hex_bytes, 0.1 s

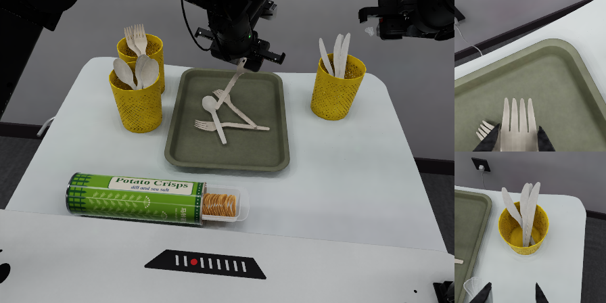R 254 266 501, -9 72 69, 99 0 13, 30. L 48 414 630, 21 82 53, 89 6 -45, 25. Camera 507, 2 73 68, 100 -3 0

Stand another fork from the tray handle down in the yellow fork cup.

800800800800800800A4680C7F27EE8088177FFFFF
